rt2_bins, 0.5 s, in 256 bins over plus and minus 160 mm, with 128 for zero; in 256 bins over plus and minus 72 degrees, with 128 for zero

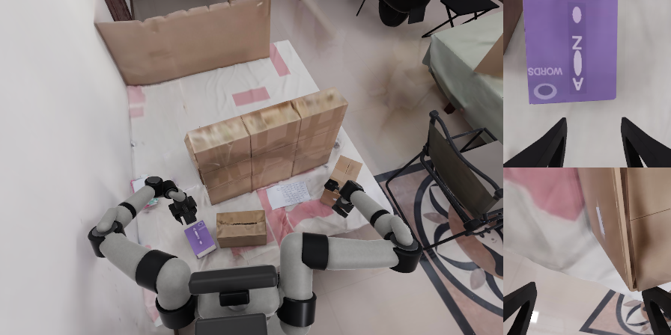R 353 -461 131, 11 -12 -99, 66 -73 16, 90. L 359 217 113, -36 -3 -93, -42 90 14, 45. Camera -116 -43 1228, 54 -3 -84, -9 -100 -2

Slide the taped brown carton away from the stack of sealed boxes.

0 124 123 157 128 128 128 1 128 128 128 128 128 128 127
